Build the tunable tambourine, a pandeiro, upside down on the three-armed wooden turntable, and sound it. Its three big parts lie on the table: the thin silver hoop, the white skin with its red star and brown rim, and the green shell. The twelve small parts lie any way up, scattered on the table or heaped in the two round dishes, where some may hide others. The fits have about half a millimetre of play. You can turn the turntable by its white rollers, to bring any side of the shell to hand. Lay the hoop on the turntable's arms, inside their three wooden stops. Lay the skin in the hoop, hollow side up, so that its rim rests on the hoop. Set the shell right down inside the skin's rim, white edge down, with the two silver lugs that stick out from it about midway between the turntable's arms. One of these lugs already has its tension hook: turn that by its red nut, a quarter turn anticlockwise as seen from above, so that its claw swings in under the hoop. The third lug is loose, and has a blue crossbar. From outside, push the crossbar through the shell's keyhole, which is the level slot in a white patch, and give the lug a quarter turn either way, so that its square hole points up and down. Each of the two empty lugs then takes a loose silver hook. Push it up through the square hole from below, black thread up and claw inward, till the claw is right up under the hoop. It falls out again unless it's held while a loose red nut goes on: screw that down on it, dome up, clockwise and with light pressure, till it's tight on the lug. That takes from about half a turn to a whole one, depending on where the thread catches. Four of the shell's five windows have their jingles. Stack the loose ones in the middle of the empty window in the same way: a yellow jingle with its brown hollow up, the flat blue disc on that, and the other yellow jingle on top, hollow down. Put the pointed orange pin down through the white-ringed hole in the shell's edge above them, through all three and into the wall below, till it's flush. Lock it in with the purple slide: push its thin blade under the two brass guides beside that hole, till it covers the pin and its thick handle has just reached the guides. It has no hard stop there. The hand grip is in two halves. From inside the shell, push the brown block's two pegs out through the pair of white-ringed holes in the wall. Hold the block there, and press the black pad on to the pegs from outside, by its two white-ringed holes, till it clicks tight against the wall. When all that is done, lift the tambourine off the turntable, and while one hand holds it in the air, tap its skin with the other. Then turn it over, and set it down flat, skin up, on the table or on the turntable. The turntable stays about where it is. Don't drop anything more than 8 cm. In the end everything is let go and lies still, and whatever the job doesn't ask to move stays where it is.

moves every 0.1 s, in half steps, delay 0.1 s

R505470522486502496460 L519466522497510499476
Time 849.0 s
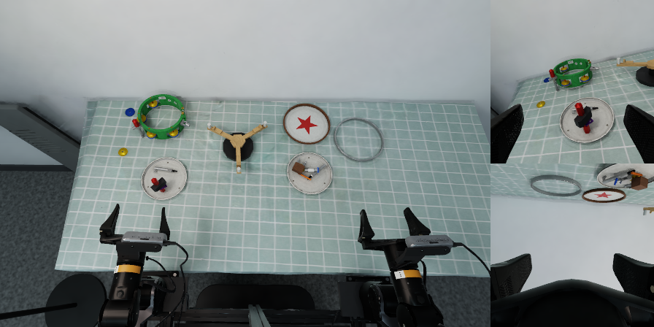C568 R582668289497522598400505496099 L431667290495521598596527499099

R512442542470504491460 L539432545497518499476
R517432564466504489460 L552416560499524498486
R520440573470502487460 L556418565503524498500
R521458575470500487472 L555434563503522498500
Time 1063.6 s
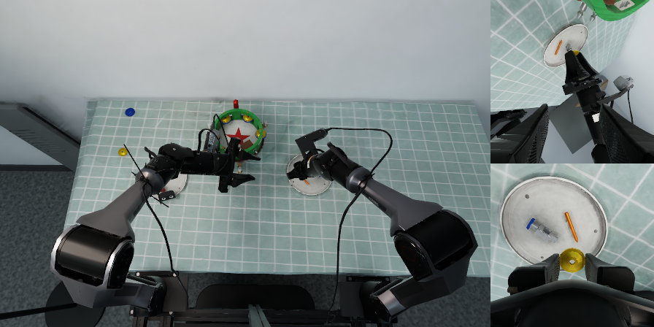C568 R541701330490594532408503462031 L503672318584553514525440576049

R452432488542500539490
R449432487540498539490
R446432484535498542490
R445432483534496545490
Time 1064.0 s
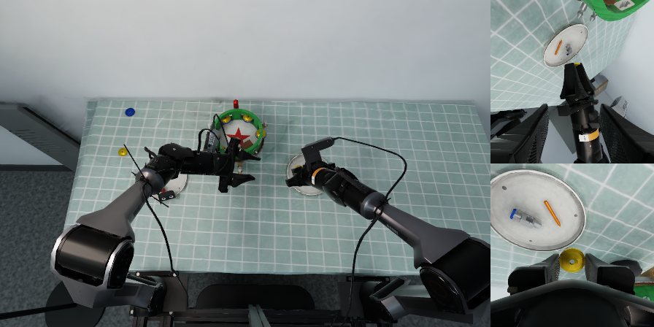C568 R537694326475583550407494463031 L503672318584553514525440576049

R444432481529494548490
R441434480527492549490
R441434480521490550490
R441436480517490552490
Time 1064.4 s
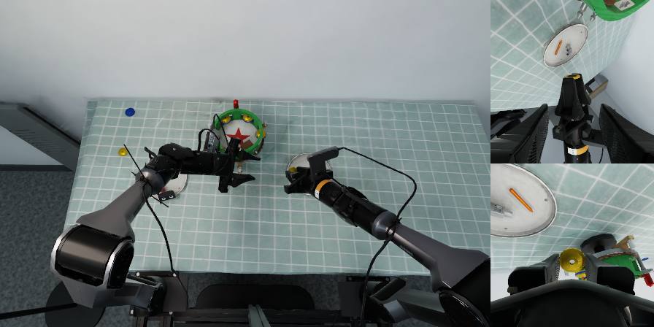C568 R530687322457568560411478461030 L503672318584553514525440576049

R439440481513488552490
R442442482510488551490
R444446485504488553490
R448452488501488552490
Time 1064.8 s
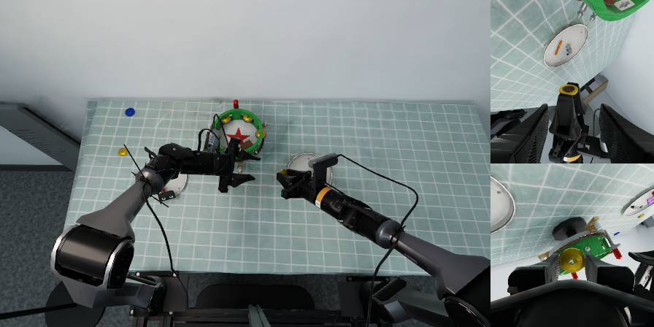C568 R522681318438551560421457456030 L503672318584553514525440576049

R450460493494486551490
R452472497490486549490
R465480499493490533490
R467484502492490532490
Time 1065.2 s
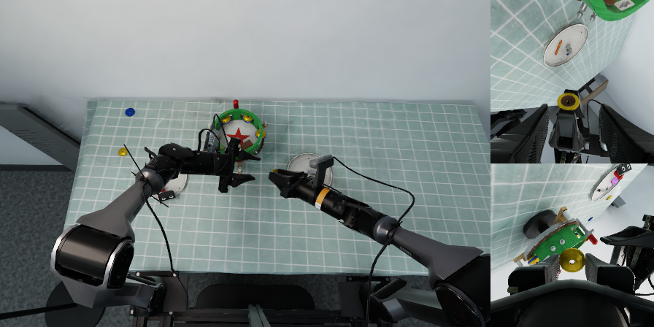C568 R516677317424536555437437455030 L503672318584553514525440576049

R472486507491490530490
R474488507490492528490
R473484508497494520490
R473482513502496512490
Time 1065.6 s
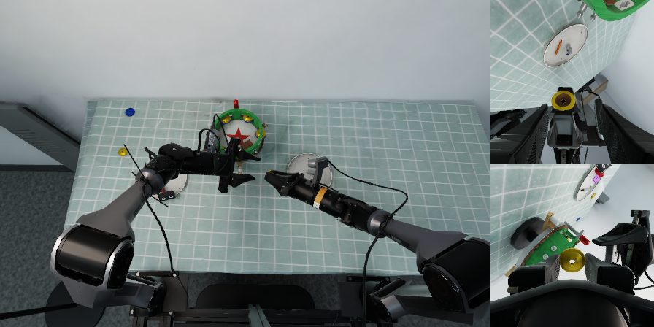C568 R513678316419529550447426458030 L503672318584553514525440576049

R472482516505496509490
R471482518506496506490
R476480514506496506490
R481480511506498506490
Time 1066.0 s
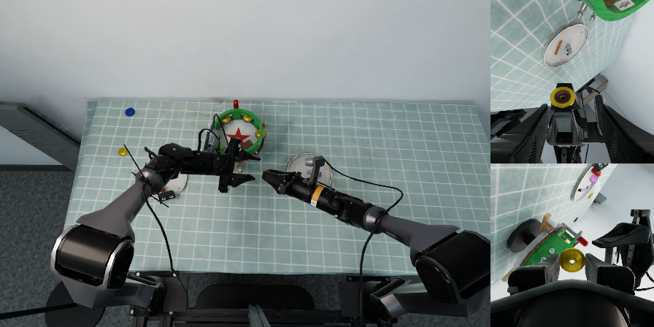C568 R511678317418528549449425458030 L503672318584553514525440576049

R484482509506498506490
R486482508506498506490
R486480508506498506490
R486480508506498506490
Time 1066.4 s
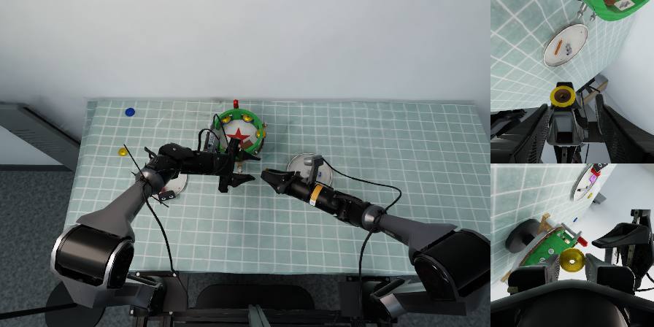C568 R510678318417528549450425458030 L503672318584553514525440576049

R488484507505498504490
R493490504
R497494502
hold
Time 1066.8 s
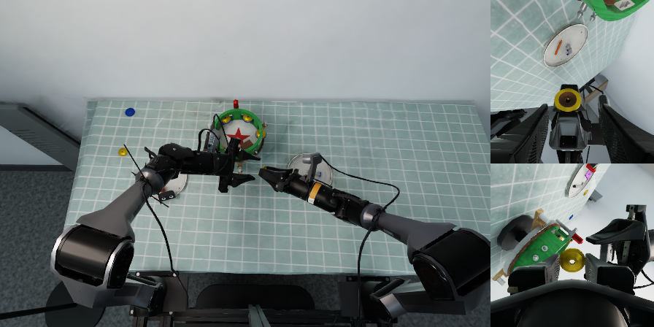C568 R509676319416525549452424456030 L503672318584553514525440576049

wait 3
L504504500
L512508500
L516512500
L518514499
L515516503
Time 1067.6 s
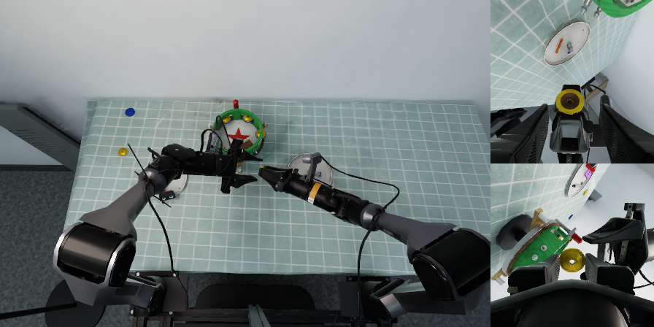C568 R509676319416525549452424456030 L505673318584552513525440576049

L513516502
L511514503
L510514501
L510514501
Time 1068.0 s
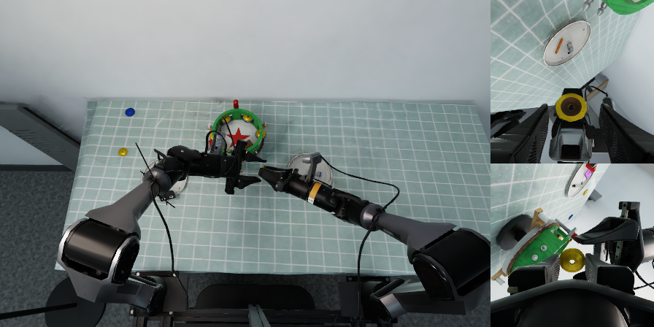C568 R509676319416525549452424456030 L507675318584552513525440576049

L510514501
L505510502
L501508502
L499506503
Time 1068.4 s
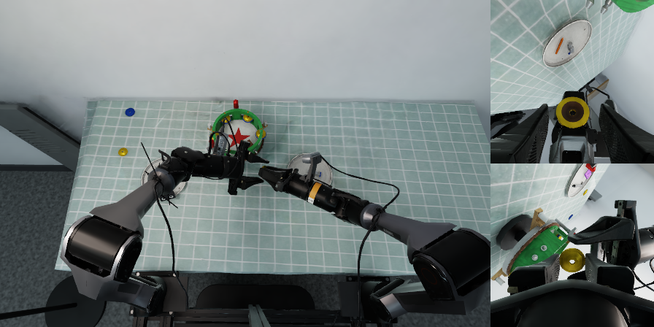C568 R509676319416525549452424456030 L509676318584552513525440576049

L498506501
L498504501
L498504501
hold
hold
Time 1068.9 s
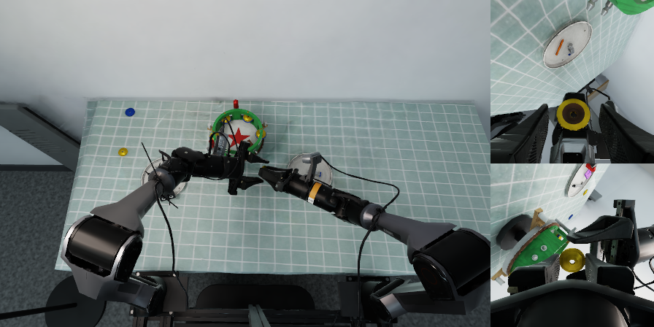C568 R509676319416525549452424456030 L509676318584552514525440576049

hold
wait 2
L497502502500498500500
L494504506
L492504507
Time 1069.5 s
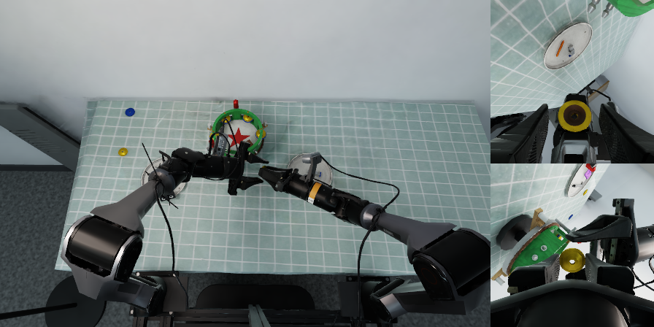C568 R509676319416525549452424456030 L509677318584553514525440576049

L491504509
L493504508
L494502506
L496500505
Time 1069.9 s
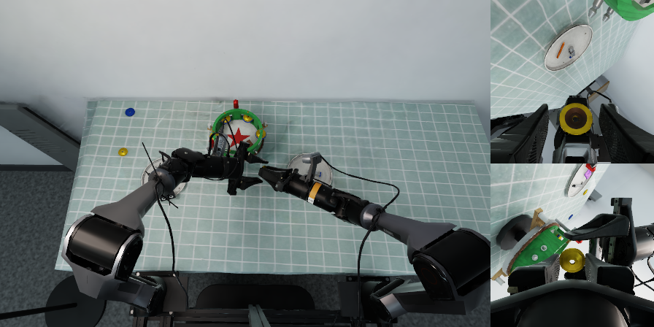C568 R509676319416525549452424456030 L508678318584553514526440575049

L497500504
L497500504
L497500504
L497498504
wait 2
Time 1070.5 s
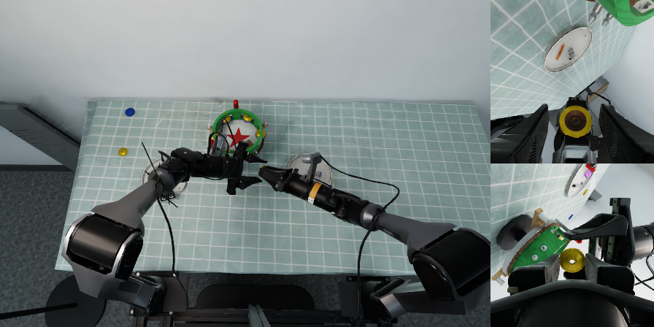C568 R509676319416525549452424456030 L508678319583553515525440576049

hold
hold
hold
hold
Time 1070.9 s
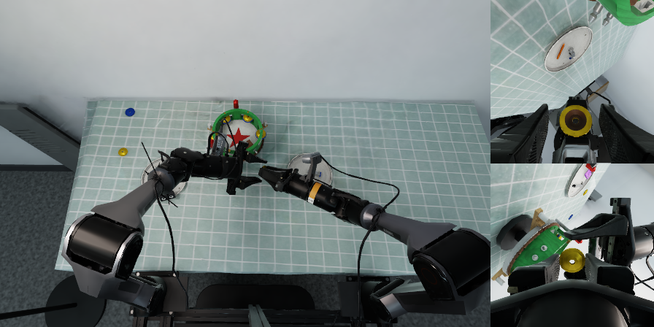C568 R509676319416525549452424456031 L508678319584553514525440576049

L500498500502500499460
L500500500500500500460
L500500500500500500464
L502500499500500500484
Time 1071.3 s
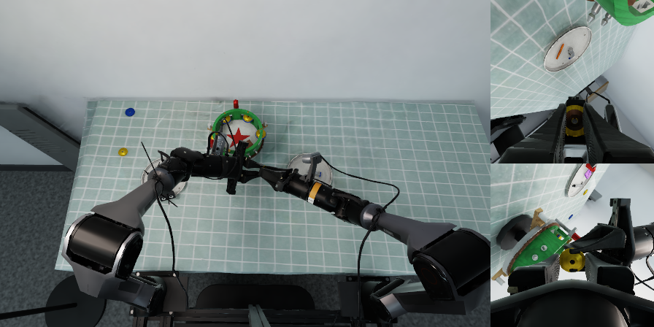C568 R509676319416525549452424456031 L508678319584553514525440576008

hold
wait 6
L498500501500500500540
L498500501500500500540
L500500500500500500533
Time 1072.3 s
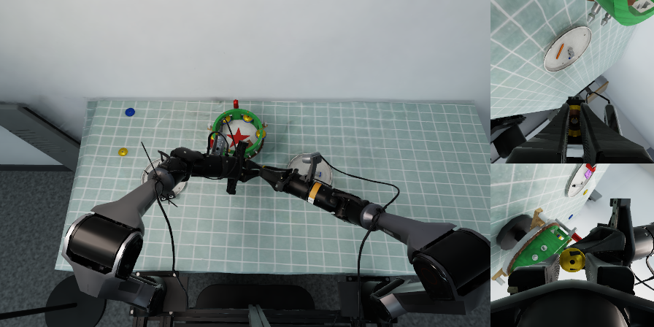C568 R509676319416525549452424456031 L508678319584553514525440576020

L500500500500500500513
hold
hold
hold
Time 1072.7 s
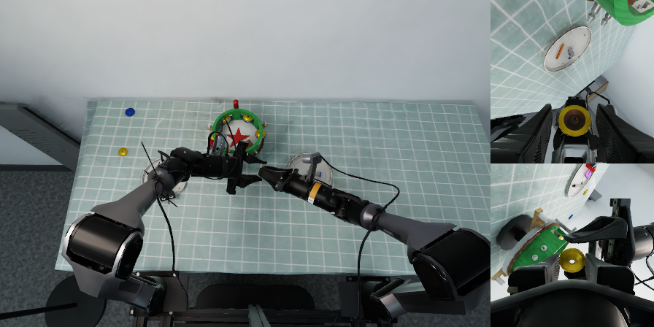C568 R509676319416525549452424456031 L508678319584553514525440576043

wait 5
L503500496
L506498494
L504498495
L504500495
L503500498500500500481
L503500498501500502481
L501500497501500502489
hold
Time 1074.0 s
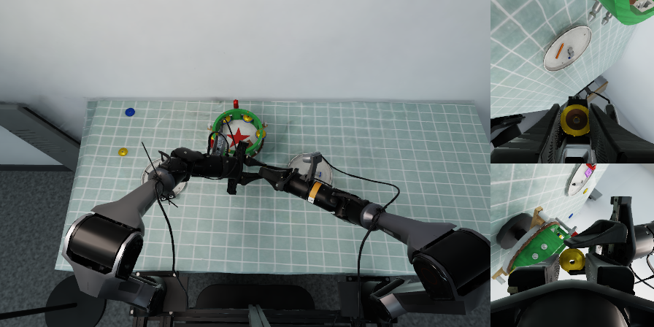C568 R509676319417525549452424456031 L508678319584553514525440576026

R498504497
R498504497
R498502497
R498502497
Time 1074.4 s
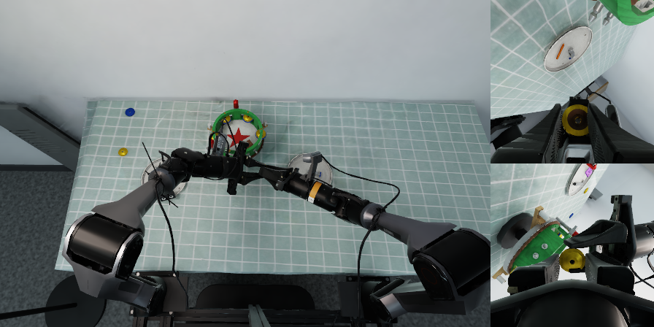C568 R509676319417525550451424456031 L508678319584553514525440576025

hold
hold
hold
hold
L502498499500500500517
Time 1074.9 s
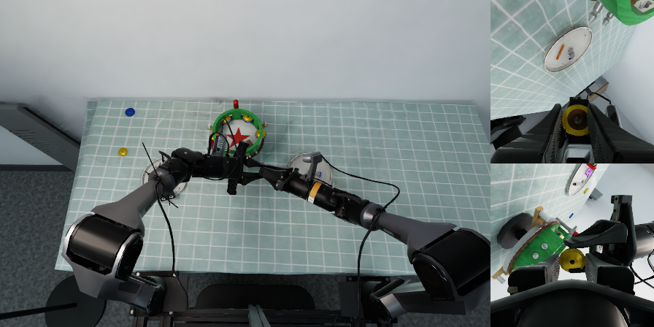C568 R509676319417525549451424456031 L508678319583553515525440576025

L502498499500500500517
L502498499499500498510
R504502503
R505502504
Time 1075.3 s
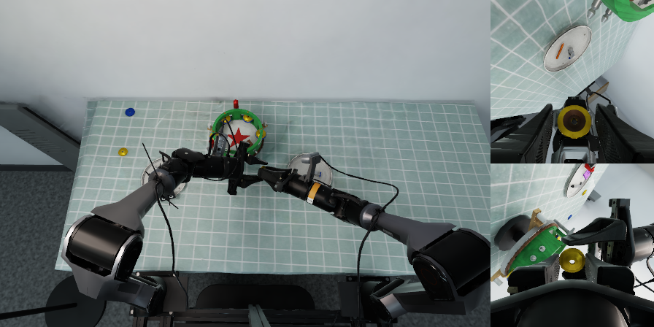C568 R508676319416525548452424456031 L508677319583553515525439575041

R505502504
R504500503 L501500502
L504498500
hold
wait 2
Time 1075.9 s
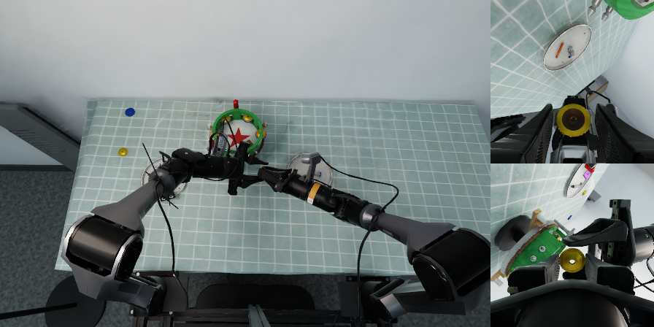C568 R508676318416525548452424455031 L509677318584553515525440576041

hold
hold
hold
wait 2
L499500503503500501481
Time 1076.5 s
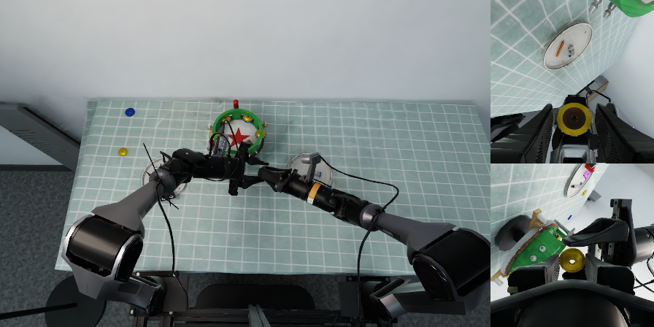C568 R508676318416525548452424456031 L509677318584553514525440576041

L499500503500500500481
L499500503500500500489
L499500503502500499491
L499500503502500499491
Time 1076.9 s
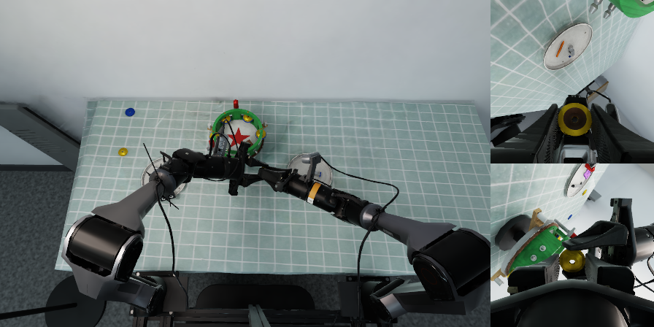C568 R508676319416525549452424456031 L509677318584553514525440576031

L499500503500500500491
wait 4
R500502500500502500516
R500502500500500500516
R500502500500500500514
L500504496
L500506496
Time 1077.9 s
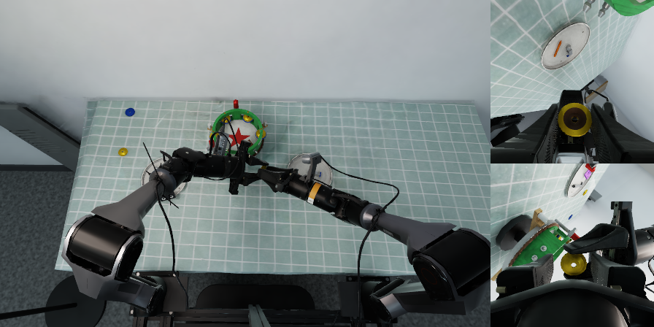C568 R508676319416525549452424456045 L509676319584552515525439575031

L498506497
L498504497
L498504497
L500504496
L500504496
L499504498
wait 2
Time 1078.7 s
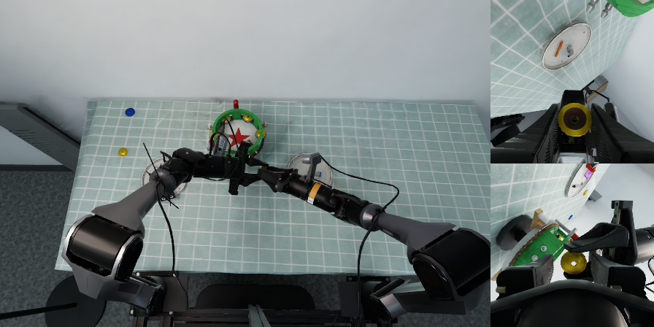C568 R508676319416525549452425456045 L509677318584553515525440576031

hold
R519492489 L492506502513502511490
R540488478 L484510504524504523490
R554486474502498487500 L475512509534506532490
R554486474507494476500 L473510508540508535490
R557500482510492465474 L473510508541510537490
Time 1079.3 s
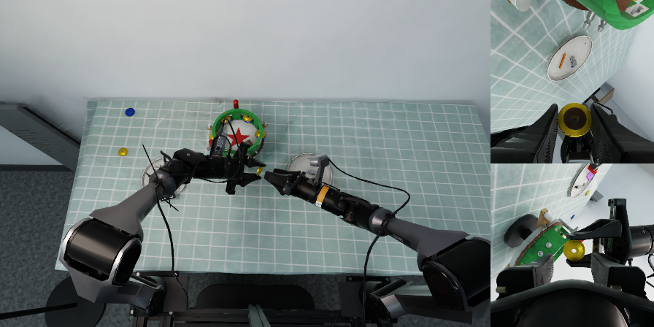C568 R514675316417527549450426455045 L506679320578560519532436570031

R563518490511492457474 L470510508541510537490
R571534500512492455486 L468510509541510537490
R574542509512492455500 L466510509542510539490
R576546517513492454500 L465508510542510539490
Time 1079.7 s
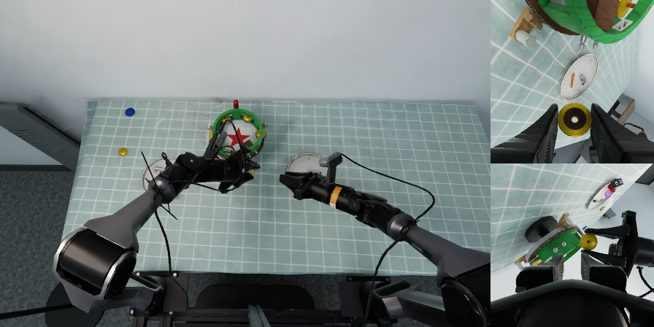C568 R524678315422541546438441448020 L502682320567569527548432555031

R575548525514494456500 L465508510542512539490
R553530521512496468500 L475502512531508526490
R550538525512496468500 L475500512531510526490
R555548529514494463500 L472502511533512527490
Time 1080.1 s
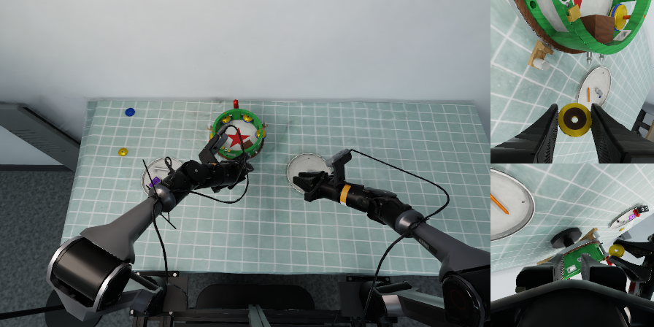C568 R534685317429553546430457442020 L497685321556575536562434542031

R544538526510496469500 L478498510528510521490
R544544526511494466500 L476500511531510524490
R547550527512494464500 L475498512534512529490
R548562528515494457500 L468500513539514533490
